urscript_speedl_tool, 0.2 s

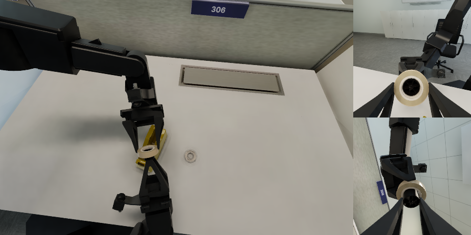R -58 362 60, -15 -57 81, 10 -82 -56, 23. L -64 342 94, 17 13 -98, -99 2 -17, 47. Camera 549, 2 89 45, 100 -2 0

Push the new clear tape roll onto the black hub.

speedl(in_tool([-0.001, 0.001, 0.000, 0.00, 0.00, 0.00]), a=5) # right
rq_move(210) # right
speedl(in_tool([0.006, 0.002, 0.013, -0.02, 0.18, 0.01]), a=5) # left
rq_move(149) # left
